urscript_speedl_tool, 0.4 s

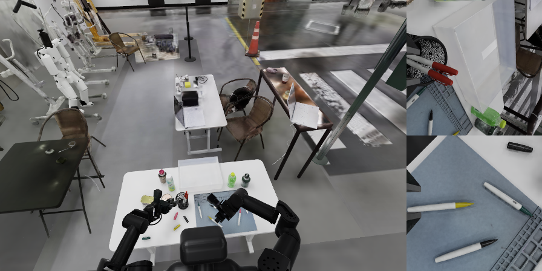R 76 1241 471, -21 97 9, 68 8 73, 25. L -215 1194 570, 59 52 62, 81 -28 -52, 29. Camera 1349, -1 71 70, 100 2 0

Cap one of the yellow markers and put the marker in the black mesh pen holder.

speedl(in_tool([-0.018, 0.007, 0.102, -0.14, -0.46, -0.18]), a=5) # right
rq_move(192) # right
speedl(in_tool([-0.068, -0.099, -0.121, 0.37, -0.59, -1.00]), a=5) # left
rq_move(185) # left
